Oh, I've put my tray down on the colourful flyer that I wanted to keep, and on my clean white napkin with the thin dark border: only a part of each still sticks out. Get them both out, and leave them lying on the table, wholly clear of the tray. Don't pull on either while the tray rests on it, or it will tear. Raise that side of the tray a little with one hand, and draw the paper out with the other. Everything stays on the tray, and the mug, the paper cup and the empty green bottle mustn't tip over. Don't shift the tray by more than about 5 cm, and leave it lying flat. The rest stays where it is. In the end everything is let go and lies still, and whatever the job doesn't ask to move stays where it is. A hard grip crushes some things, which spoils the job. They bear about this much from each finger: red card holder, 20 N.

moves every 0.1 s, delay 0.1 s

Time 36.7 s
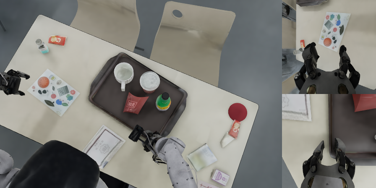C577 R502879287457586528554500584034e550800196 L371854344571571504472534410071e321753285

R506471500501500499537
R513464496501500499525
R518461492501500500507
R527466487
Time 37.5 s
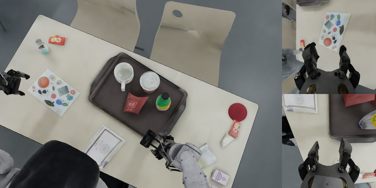C577 R514859279457586528555500584071e557787186 L371854344571571504472534410071e321753285

R506496497
R506497497
R506497497
R503498498
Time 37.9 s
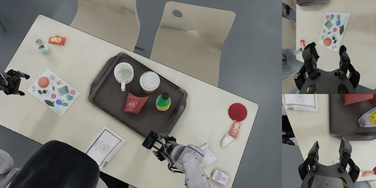C577 R517857278457586528554499584071e558785185 L371854344571571505472534410071e321753285

hold
hold
hold
hold
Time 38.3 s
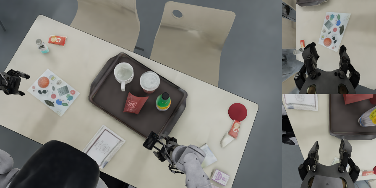C577 R517857277457586528554499584071e558784184 L371854344571571505472534410071e321753285

hold
hold
hold
hold
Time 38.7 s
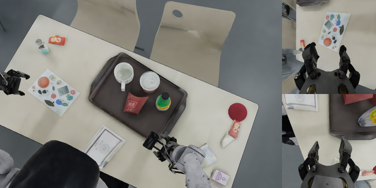C577 R517857277457586528554499584071e558784184 L371854344571571505472534410071e321753285

hold
hold
hold
hold
